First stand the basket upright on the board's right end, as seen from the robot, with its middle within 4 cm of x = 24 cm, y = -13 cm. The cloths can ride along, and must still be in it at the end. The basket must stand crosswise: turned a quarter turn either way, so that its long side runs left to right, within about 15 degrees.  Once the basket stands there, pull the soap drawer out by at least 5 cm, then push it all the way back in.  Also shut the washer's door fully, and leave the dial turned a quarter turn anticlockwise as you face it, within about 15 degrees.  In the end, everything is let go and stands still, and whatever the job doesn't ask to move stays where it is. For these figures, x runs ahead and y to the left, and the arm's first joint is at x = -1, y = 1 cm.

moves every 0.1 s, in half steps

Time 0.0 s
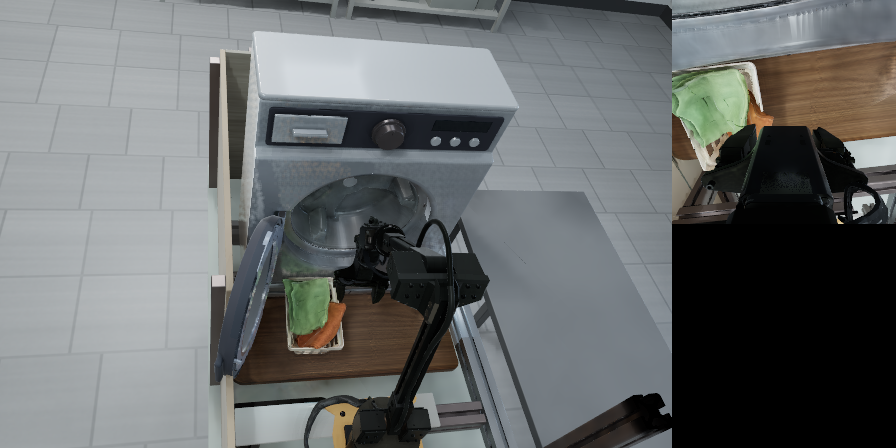C551 R548709372503599489400503498056

R493506510506498509470
R481506523513494519470
R480510525514494522482
R485512519509496518500
R487508515509498516500
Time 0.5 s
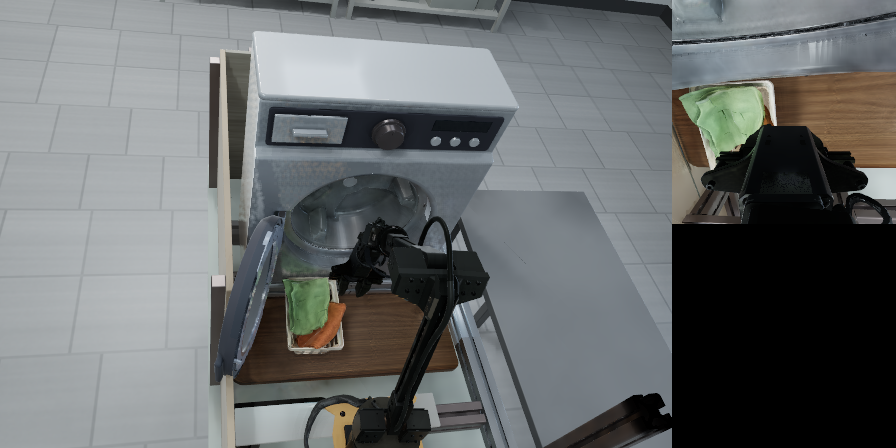C551 R545711377489599498401489494026

R488506514508498513500
R490506510505498511500
R490506510505496511500
R489504512506496512500
R490502515508498510500
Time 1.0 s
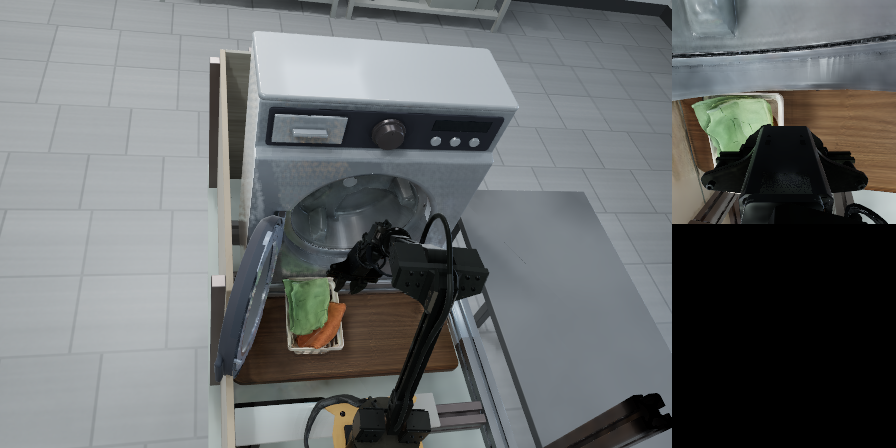C551 R543713379479598503403480491026

R491502509504498505500
R495500504
R495496504
R495496504
R496496502
R496498502
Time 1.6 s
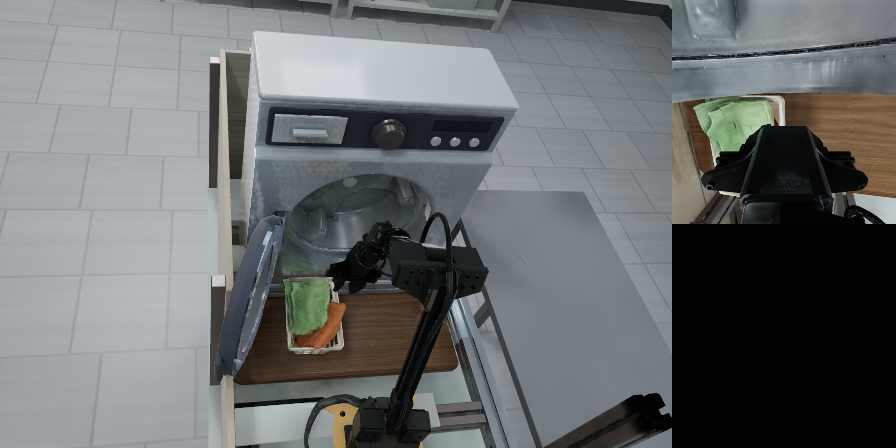C551 R542713380478598504403478491026

R498498503
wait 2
R494514501
R492528501
R492536501
R491538499
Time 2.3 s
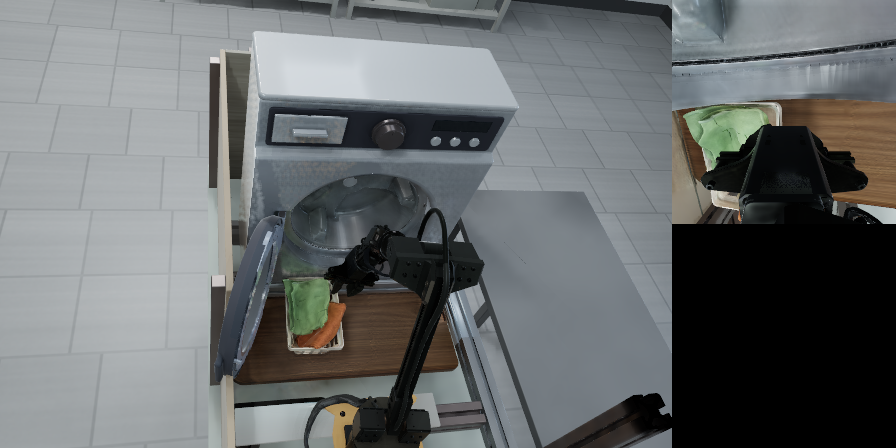C551 R542718381478597505403478492026

R488538499
R486538500
R491524499500498500474
R494510498500498500474
R496500499500498500488
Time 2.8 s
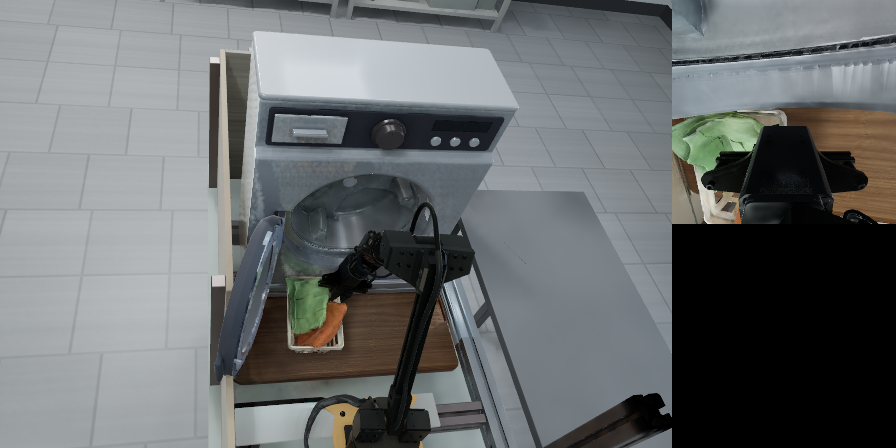C551 R541724380477597504403477493007

R498502499500498500494
R498502499500498500494
R497500500501498498494
R503484495
R510468490
R516460484
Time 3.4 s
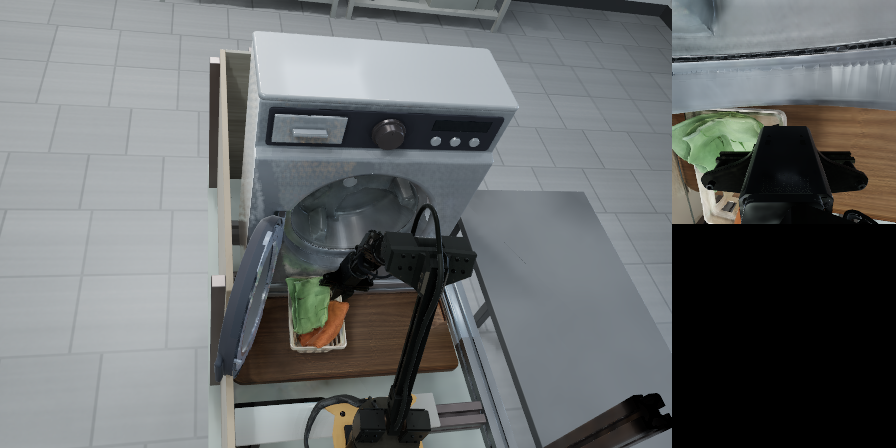C551 R541721380478597505403479489007

R522458479
R516474484
R511488495
R505496496
R503496495
R503496495
R505496496
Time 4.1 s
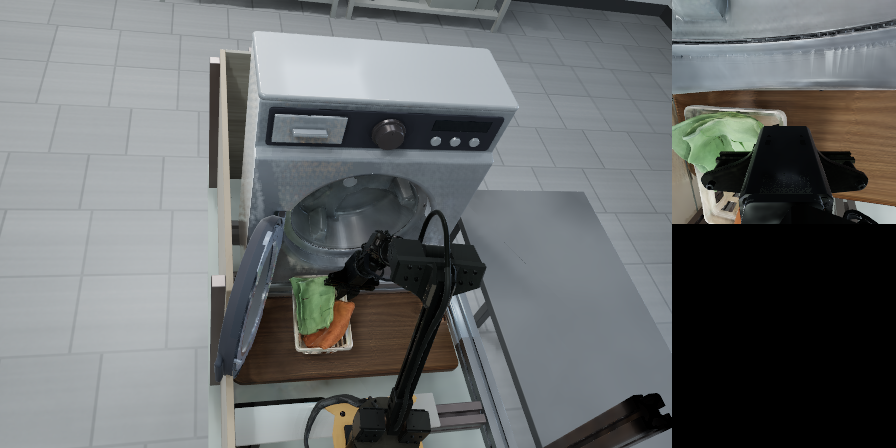C551 R543717378478597505403478489007

R504496498
hold
hold
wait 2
R517500493499514502494
R535500488500526500494
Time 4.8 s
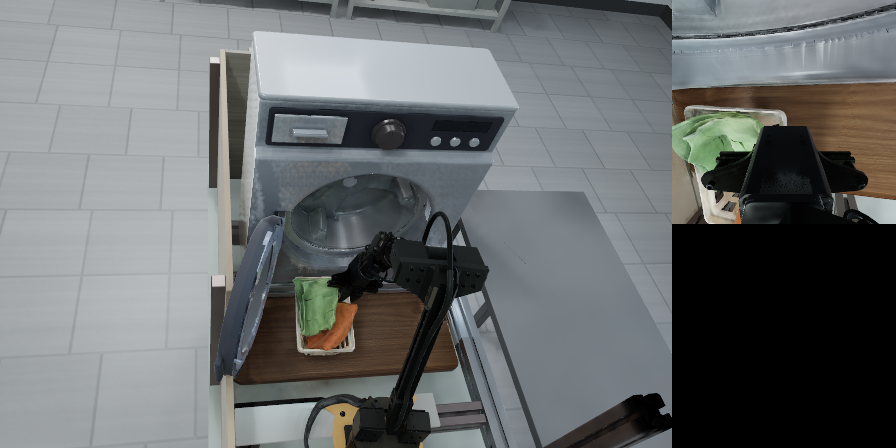C551 R545717376478597505403478494007

R552500488501536498494
R555500487502540501494
R558500487503542500494
R557502484503542500494
R554500486503540500494
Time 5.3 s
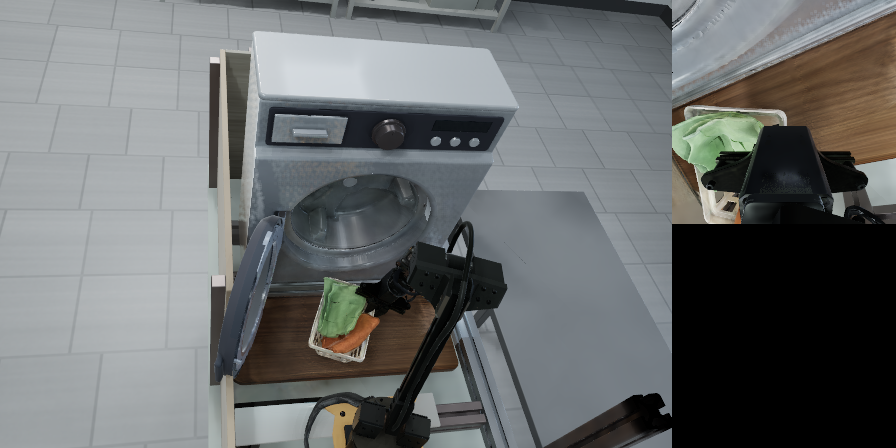C551 R557717372480597510405478523007

R552500485500540500494
R552500488503540500494
R551500487503542500494
R549502485501542498494
R548500487503540500494
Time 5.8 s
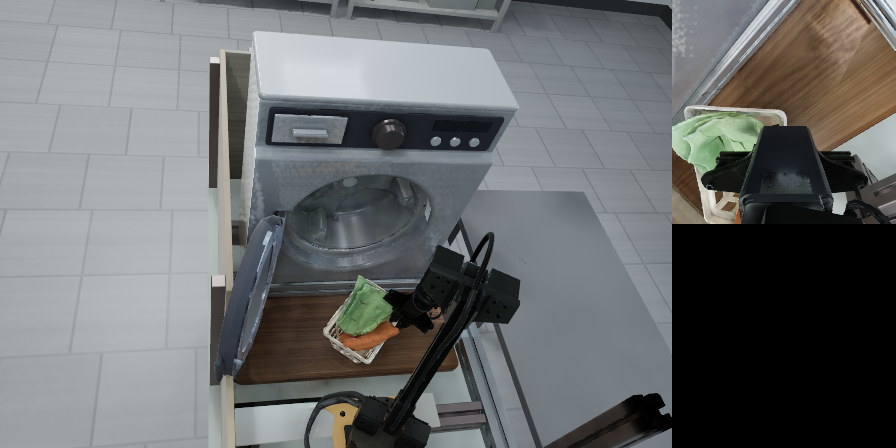C551 R570717367485598517420478556007

R547500489503540500494
R546500490502542497494
R542502493501542498494
R539502493501540498494
R541502494501538498494
